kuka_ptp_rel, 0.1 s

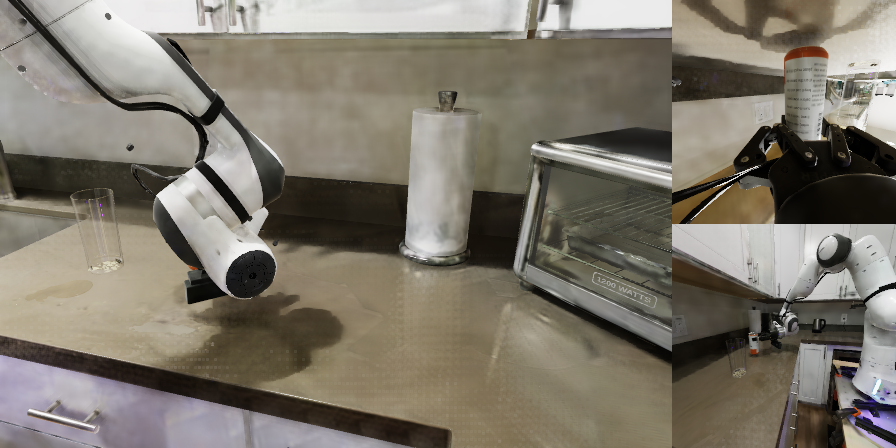R joints -5 26 -14 -126 108 99 -149, 634 42 114, 60 79 -11, -80 60 0, 58. Camera -1 -548 426, 84 39 -37, 42 -91 0

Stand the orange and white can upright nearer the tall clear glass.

PTP_REL {A1 0.06, A2 -0.02, A3 -0.09, A4 -0.05, A5 -0.02, A6 -0.06, A7 -0.01}
GRIP(17.3)
